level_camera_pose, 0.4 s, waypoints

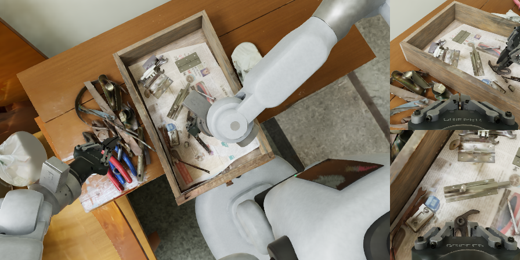R -12 871 181, -28 94 21, 60 0 80, 21. L -201 759 109, 37 71 60, 85 0 -53, 4. Camera 906, 0 99 17, 100 0 0
R497718295472594521560500580021 L450690277537571560585500447004

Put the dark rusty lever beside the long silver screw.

R497720295472594521560500580022 L450690277537571560585500448004
